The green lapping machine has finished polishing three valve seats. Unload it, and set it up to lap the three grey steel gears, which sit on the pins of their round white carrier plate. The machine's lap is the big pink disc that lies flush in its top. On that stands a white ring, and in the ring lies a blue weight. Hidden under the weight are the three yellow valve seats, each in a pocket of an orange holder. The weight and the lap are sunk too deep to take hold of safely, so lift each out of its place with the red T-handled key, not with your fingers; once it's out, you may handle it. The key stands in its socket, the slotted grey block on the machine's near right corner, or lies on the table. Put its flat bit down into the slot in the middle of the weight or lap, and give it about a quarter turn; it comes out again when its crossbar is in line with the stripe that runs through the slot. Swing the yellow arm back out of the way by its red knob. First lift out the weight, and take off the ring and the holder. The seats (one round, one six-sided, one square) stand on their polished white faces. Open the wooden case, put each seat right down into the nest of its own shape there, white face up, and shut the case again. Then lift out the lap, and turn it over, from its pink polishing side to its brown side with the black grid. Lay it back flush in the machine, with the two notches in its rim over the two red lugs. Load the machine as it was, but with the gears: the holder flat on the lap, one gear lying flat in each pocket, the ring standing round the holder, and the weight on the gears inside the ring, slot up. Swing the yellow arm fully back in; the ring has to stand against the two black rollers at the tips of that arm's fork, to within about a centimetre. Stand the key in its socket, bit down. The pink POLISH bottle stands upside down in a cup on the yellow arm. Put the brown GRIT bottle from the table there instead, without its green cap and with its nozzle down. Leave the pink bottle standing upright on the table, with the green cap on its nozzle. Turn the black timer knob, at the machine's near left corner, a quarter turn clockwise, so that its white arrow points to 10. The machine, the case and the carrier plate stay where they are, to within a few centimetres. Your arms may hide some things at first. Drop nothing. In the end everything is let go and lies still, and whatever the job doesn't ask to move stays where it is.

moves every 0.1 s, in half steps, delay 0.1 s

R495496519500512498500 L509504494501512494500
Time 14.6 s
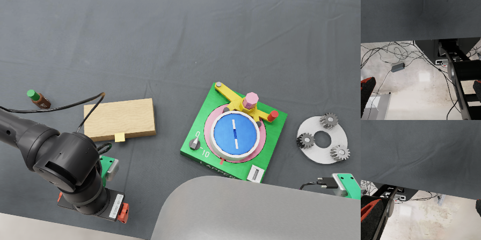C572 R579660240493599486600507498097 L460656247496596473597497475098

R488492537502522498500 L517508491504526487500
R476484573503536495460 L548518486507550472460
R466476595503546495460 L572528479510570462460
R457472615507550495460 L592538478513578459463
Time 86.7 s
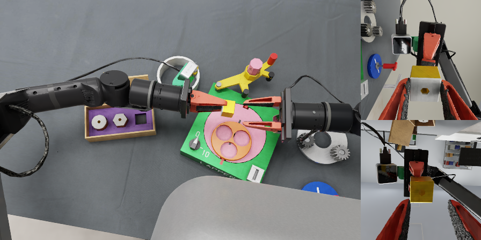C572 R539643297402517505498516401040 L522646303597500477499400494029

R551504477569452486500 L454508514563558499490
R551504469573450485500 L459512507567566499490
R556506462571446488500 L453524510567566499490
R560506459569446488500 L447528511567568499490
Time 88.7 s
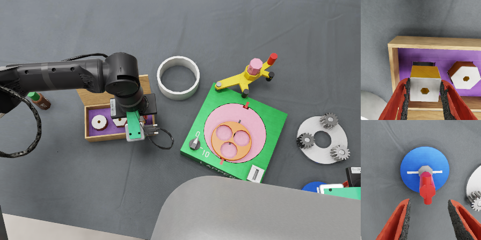C572 R591664253500600501494499600040 L473683311500600499401500487029

R505520505
R503512506
R501506504
R501502504
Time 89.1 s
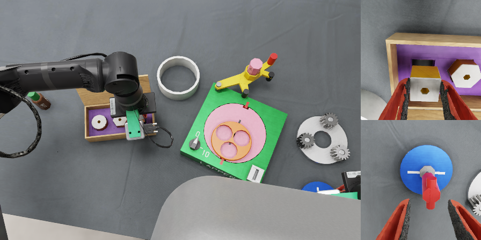C572 R591666253500600501494499600040 L473683311500600499401500487029

hold
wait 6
R502524498500500500506 L500512502
R501546496500500500506 L501522504
R500560488 L500520502
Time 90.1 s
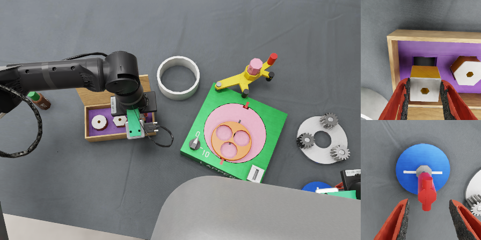C572 R592670255501600503494497600045 L473684313500600501401500488029

R498562488 L501518496
R497548492 L500510500
R495530495 L500506500
R496514499498500502465
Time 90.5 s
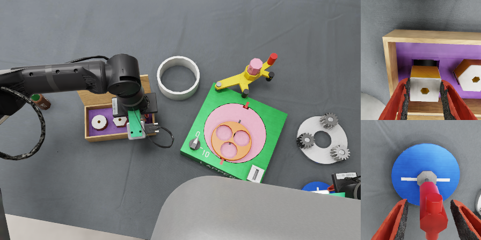C572 R592679254501600501494499600045 L473686313500600501401500488029

R496506499498500502465
R498502498498500502478
R498500498500500500489
R498500500500502500489
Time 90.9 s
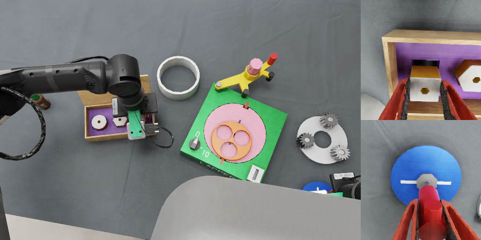C572 R592679254501600501493499600022 L474687312500600500401500488029

R498500498498500502489
hold
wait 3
L497500496
L497502494
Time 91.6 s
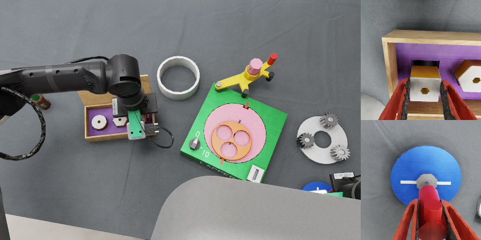C572 R592679254501600501494499600022 L473687312500600500401500488029

L497502494
L497502494
L497500496
hold
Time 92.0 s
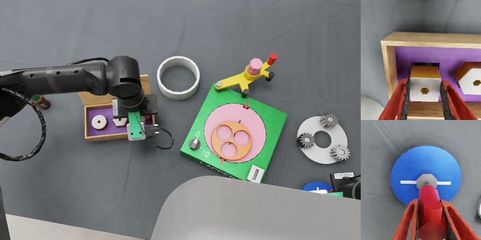C572 R592679254500600501494499600022 L474687312500600500401500489029

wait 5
L496502503
L494502503
L494502503
L496502503
hold
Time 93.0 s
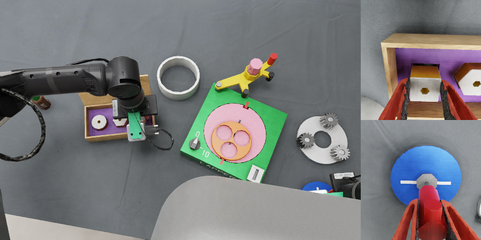C572 R592679254500600501494499600022 L474687312501600500401501489029

hold
L500504500
L504506499
L504510499
L504510499
L502508498
L502508498
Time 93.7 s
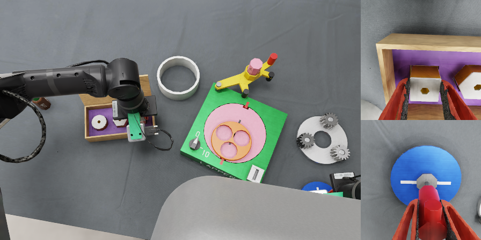C572 R592679254500600501494499600022 L473689311500600501401501488029

L502506500
L502504500
hold
hold
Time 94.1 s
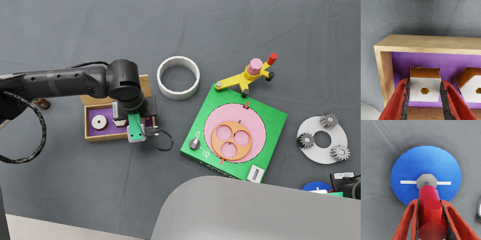C572 R592679254500600501494499600022 L473690312501600500401501488029

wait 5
R502502498500504500490 L498504498
R506504497500508500490 L493508495
R506504497500536500490 L493510497
R504504497500562500490 L493508497
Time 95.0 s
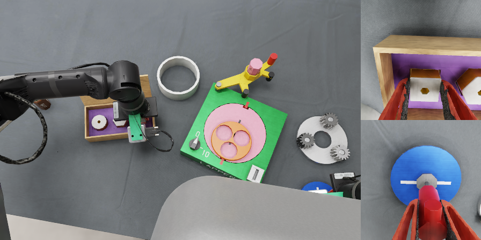C572 R592679254500600501505499600022 L473691312500600501401500488029

R503502495500584498490 L495506497498500500514
R501502496500602498490 L495504497498500500505
R501502496500606500490 L495504497
R503502495500604500490 L496502499
